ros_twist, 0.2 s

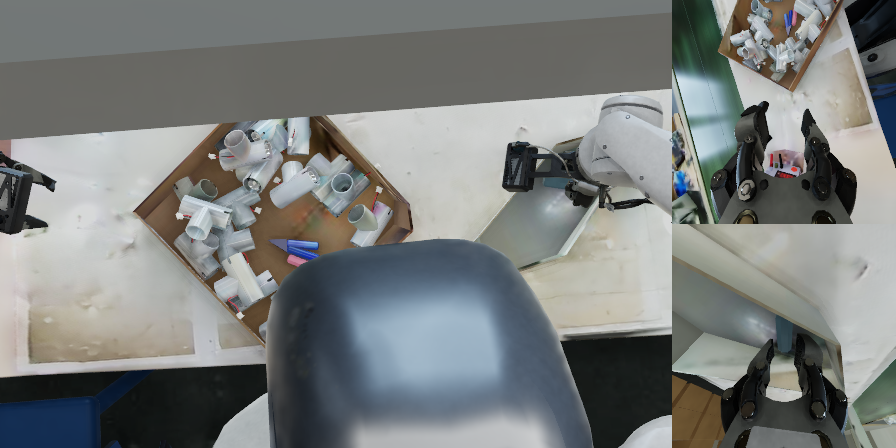R 388 -348 26, 3 0 -100, 97 -23 3, 29. L 369 383 234, 0 -67 -74, -91 30 -28, 42. Camera 126 32 1257, 18 -1 -98, -8 -100 0

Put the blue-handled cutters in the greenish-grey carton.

right_twist: {linear: {x: -0.005, y: -0.005, z: 0.099}, angular: {x: 0.00, y: 0.00, z: 0.00}}
right_gripper: {position: 0.030}
left_twist: {linear: {x: 0.000, y: 0.000, z: 0.000}, angular: {x: 0.00, y: 0.00, z: 0.00}}
left_gripper: {position: 0.042}
